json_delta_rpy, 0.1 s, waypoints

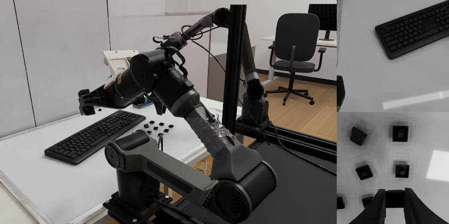R 285 -105 76, 1 1 -100, 19 -98 0, 16. L 103 291 253, 83 -10 -55, -15 -99 -5, 100. Camera -427 667 480, 61 -70 -36, -75 -66 0

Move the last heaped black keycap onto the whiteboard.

{"right": {"position": {"x": -7.9, "y": 42.4, "z": -9.4}, "rotation": {"roll": -0.8, "pitch": -0.1, "yaw": 1.6}, "grip": 0.10}, "left": {"position": {"x": 0.1, "y": -0.3, "z": 0.1}, "rotation": {"roll": -0.1, "pitch": 0.0, "yaw": 0.0}}}
